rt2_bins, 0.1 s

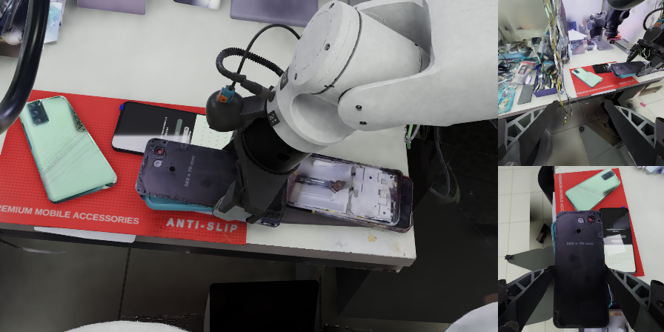R 367 108 57, 9 38 -92, 97 -24 0, 75. L 255 407 154, 74 -31 -59, -38 -92 1, 82. Camera -6 185 711, 51 -14 -85, -9 -99 12

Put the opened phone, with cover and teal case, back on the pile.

0 131 105 128 129 128 126 148 128 128 128 128 128 128 0
